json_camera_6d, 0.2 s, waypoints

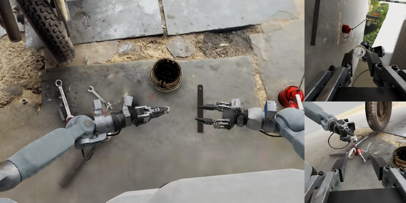R 165 41 977, -96 -9 26, 22 -83 52, 47. L 44 32 983, 95 -20 24, 13 -45 -89, 24. Camera 1192, 0 -27 -96
{"right": {"position": [0.165, 0.041, 0.977], "rotation": [-0.169, -0.552, -0.817, 0.217, -0.829, 0.515], "gripper": 0.047}, "left": {"position": [0.044, 0.032, 0.983], "rotation": [-0.290, -0.871, 0.396, 0.131, -0.446, -0.885], "gripper": 0.024}}

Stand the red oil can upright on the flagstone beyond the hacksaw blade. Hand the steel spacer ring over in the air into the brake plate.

{"right": {"position": [0.146, 0.040, 0.978], "rotation": [-0.131, -0.530, -0.837, 0.177, -0.844, 0.507], "gripper": 0.047}, "left": {"position": [0.044, 0.032, 0.983], "rotation": [-0.291, -0.871, 0.396, 0.132, -0.447, -0.885], "gripper": 0.000}}
